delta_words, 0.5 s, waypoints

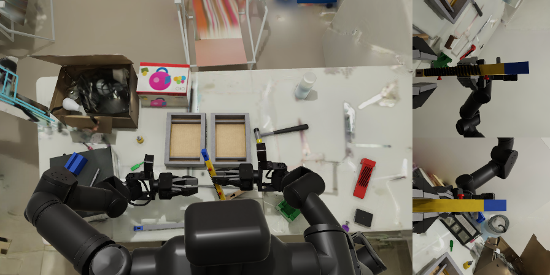R 21 1092 241, -100 7 2, 6 60 80, 18. L -59 1122 217, 100 3 1, 3 -58 -81, 32. Camera 1308, -1 94 33, 100 1 0

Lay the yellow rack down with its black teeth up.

R left 13 near 1 ccw 1 tipleft 3 close 18 L right 19 tipnear 1 tipright 1 close 1
